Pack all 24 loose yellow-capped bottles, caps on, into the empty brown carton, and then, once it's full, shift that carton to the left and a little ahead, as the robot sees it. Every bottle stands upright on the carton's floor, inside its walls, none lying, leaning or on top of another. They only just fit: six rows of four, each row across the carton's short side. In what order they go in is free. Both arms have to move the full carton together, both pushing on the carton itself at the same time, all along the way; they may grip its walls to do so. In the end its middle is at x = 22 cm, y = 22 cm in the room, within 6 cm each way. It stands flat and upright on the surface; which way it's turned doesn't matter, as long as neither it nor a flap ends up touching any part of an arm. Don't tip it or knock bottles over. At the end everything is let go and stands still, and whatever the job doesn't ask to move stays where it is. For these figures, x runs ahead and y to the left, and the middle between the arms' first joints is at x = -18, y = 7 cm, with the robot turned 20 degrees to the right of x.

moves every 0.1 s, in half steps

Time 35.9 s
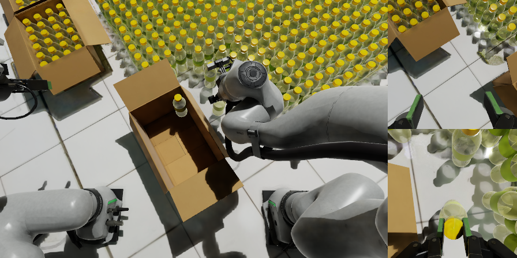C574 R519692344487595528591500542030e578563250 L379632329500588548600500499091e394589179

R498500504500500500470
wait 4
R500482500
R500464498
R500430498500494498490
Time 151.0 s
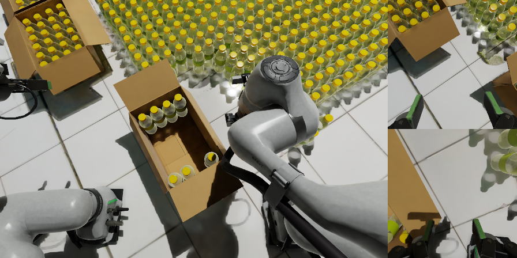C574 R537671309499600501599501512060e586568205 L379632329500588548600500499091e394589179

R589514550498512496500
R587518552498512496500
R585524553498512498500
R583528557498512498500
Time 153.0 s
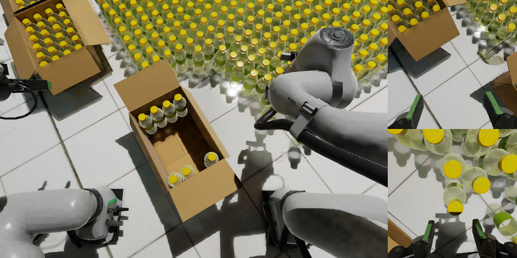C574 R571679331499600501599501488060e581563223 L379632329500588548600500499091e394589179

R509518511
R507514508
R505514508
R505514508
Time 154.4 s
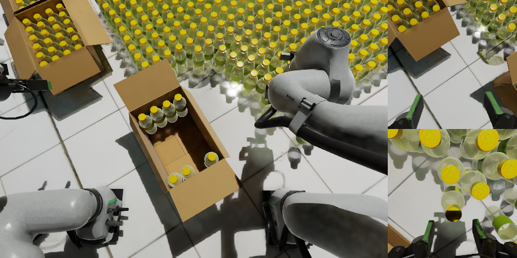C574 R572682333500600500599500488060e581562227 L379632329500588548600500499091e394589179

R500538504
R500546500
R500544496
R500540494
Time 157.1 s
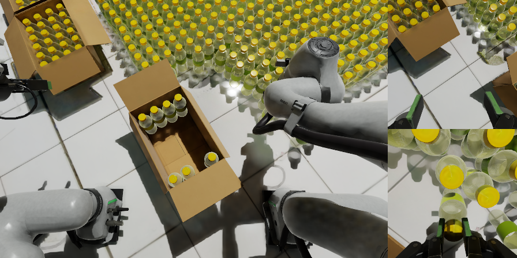C574 R571688331501600499599499489030e581562230 L379632329500588548600500499091e394589179

R433350452502482502490
R438376460502486504490
R427380449502486504490
R418384441500484504490
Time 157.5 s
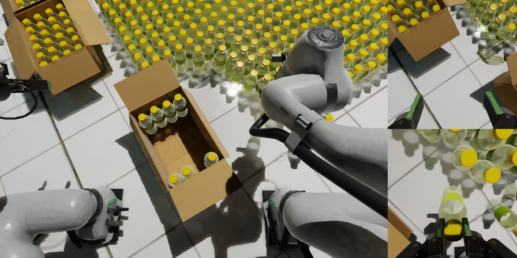C574 R563673326502600500600498497030e582564216 L379632329500588548600500499091e394589179

R400378430498482504490
R417400447500488506490
R413396442500488506490
R412390436500486506490
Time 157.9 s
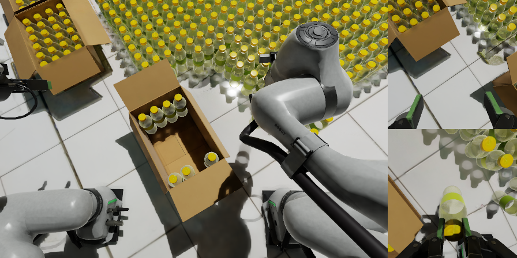C574 R552662318503600500600497504030e584568206 L379632329500588548600500499091e394589179

R398378427498484506490
R417398443500486506490
R416394439500486506490
R412392432498484506490
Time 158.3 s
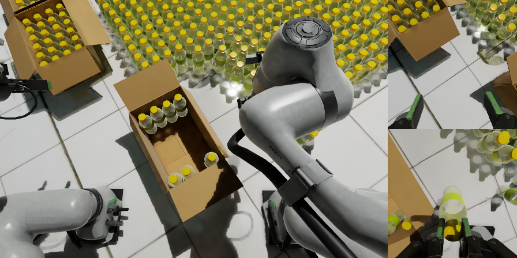C574 R541650310503600501599497510030e586571200 L379632329500588548600500499091e394589179

R408394430496482506490
R410398432496482506490
R414408436496480506490
R418418437496480506490
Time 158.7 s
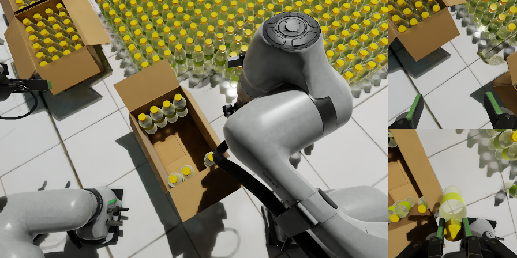C574 R530640302503600502598497519030e588572197 L379632329500588548600500499091e394589179

R416428435496480506490
R414436432496480506490
R412448430494480506490
R410460428494480504490
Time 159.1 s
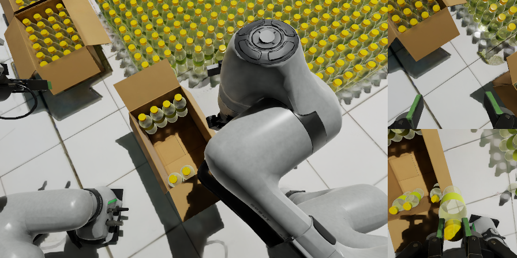C574 R519635295502600503596497527030e589572197 L379632329500588548600500499091e394589179

R410476428494480504490
R412488430492480503490
R433488448492484503490
R437490456494486506490
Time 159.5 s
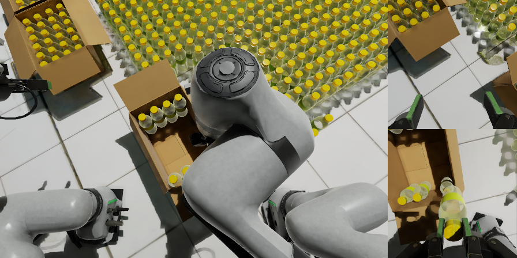C574 R510637286503600502594496535030e590572198 L379632329500588548600500499091e394589179

R440490462494486508490
R438492464496486508490
R448488471496488508490
R452486473496488508490
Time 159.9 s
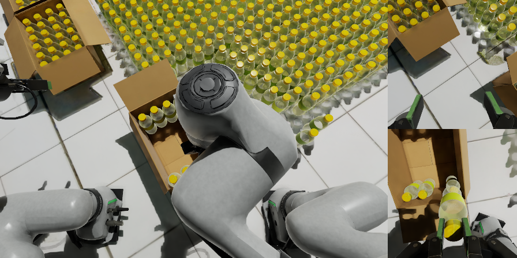C574 R505639283503600502592496540030e589571199 L379632329500588548600500499091e394589179

R455486475496488508490
R455486475496486508490
R461482478496488508490
R465484480496488508490
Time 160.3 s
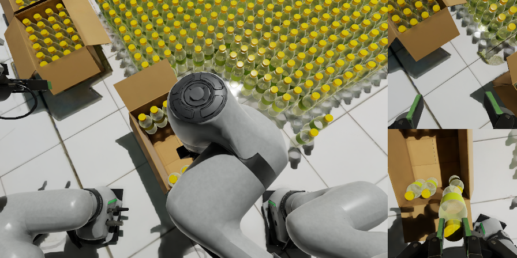C574 R502641281503600502590496543030e589570200 L379632329500588548600500499091e394589179

R467484482496490508490
R467488482496488508490
R467490480496488508490
R469490480496488508490
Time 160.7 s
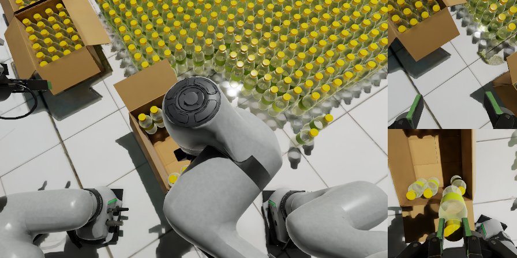C574 R500642280503600502590496544030e589570201 L379632329500588548600500499091e394589179

R473486484496490508490
R477484487496492508490
R479482487496492508490
R481480487496492508490
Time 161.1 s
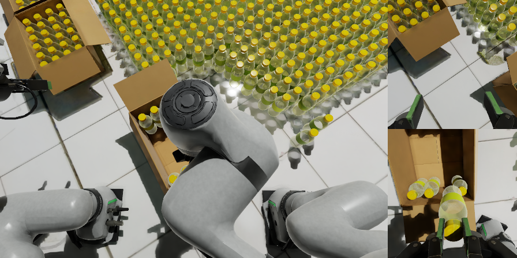C574 R499643280503600501589496545030e589570201 L379632329500588548600500499091e394589179

R481480487496492508490
R481480487496492508490
R483480489498494506490
R488480495498494506490
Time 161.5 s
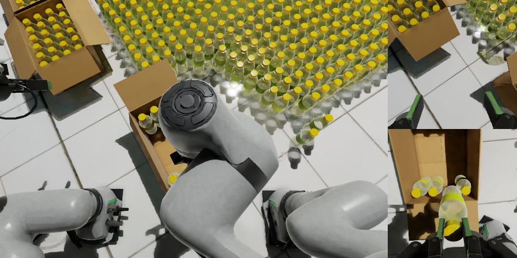C574 R497642278501600501588499547030e589570201 L379632329500588548600500499091e394589179

R494484498
R500490500
R504498500
R504500498
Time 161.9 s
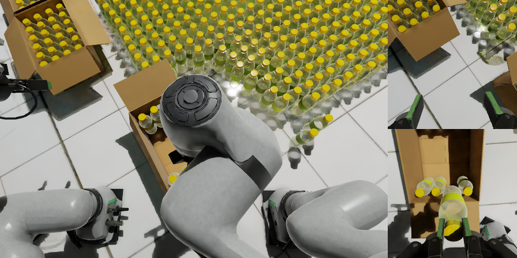C574 R496640279499600500587501548030e589570202 L379632329500588548600500499091e394589179

R504502496
R504502496
R504502496
R504502496
R502502498
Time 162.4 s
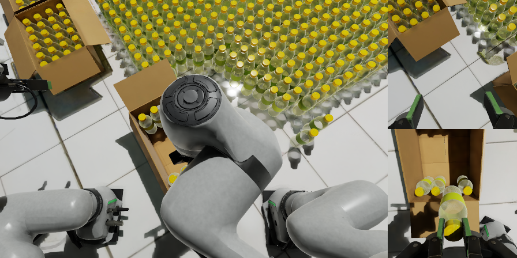C574 R497640278499600500587501549030e589570202 L379632329500588548600500499091e394589179

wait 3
R498514502
R494526504
R496548502
R494566502
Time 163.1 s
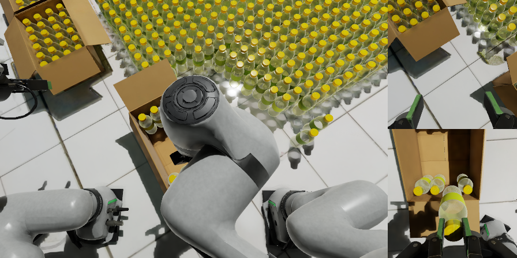C574 R497643278500600498588501548030e589569202 L379632329500588548600500499091e394589179

R494586500
R498596498
R500604494
R502606494
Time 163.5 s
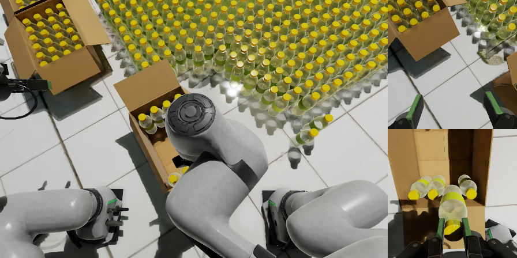C574 R497656277500600498588501548030e588569203 L379632329500588548600500499091e394589179

R502606496
R502606498
R502606500
R500606500
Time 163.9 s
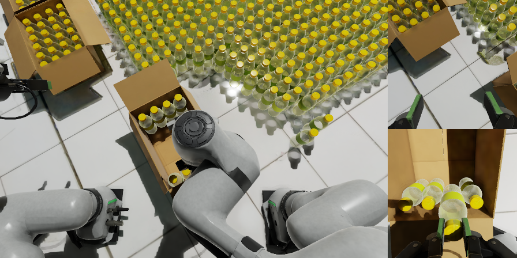C574 R497670277500600499588501548030e586568206 L379632329500588548600500499091e394589179

R500580498
R500572498
R500564500
R500560500
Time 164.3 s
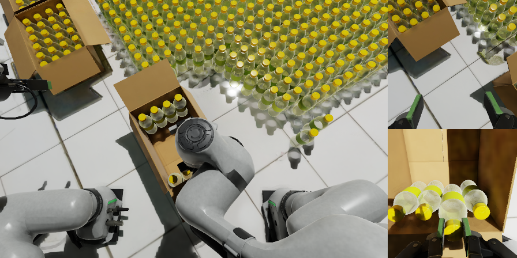C574 R497679277500600498587501549030e584566210 L379632329500588548600500499091e394589179

R500556500
R500550500
R500544500
R502536502
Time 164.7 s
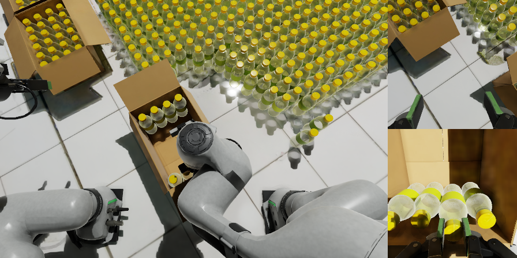C574 R497685276500600498587501549030e582565213 L379632329500588548600500499091e394589179

R502532502
R502532502
R502532502
R502530502504504498490
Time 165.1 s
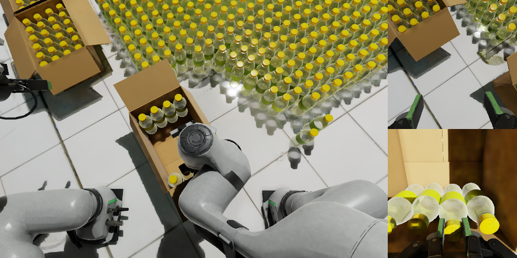C574 R497688276500600498587501550030e580565215 L379632329500588548600500499091e394589179

R502528502504504498490
R502522502504504498490
R502518502504504500490
R502514502506504500490
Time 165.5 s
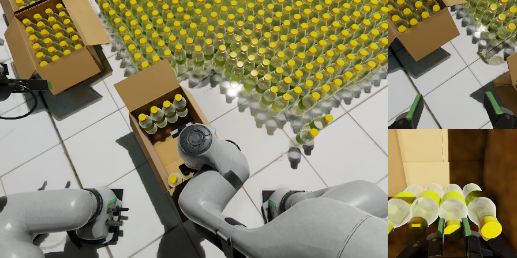C574 R497690276500600497587501549030e579564216 L379632329500588548600500499091e394589179

R502512502506504500490
R502510502506504500490
R502510502506504500490
R502508502
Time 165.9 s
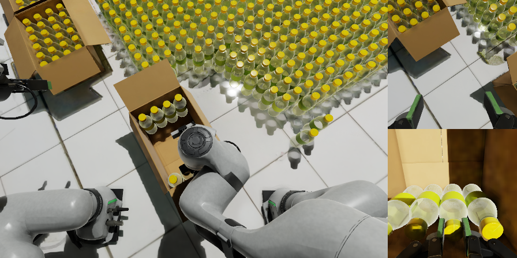C574 R497690276500600499587501549030e579564216 L379632329500588548600500499091e394589179

R502504502
R504504502
R504504502
R504504502
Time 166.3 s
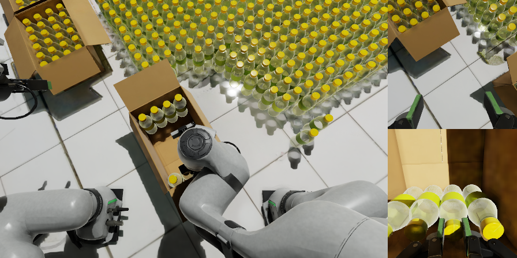C574 R497691276500600500588500548030e579565215 L379632329500588548600500499091e394589179

R504504502
R504504500
R504504500
R504504500500500498514
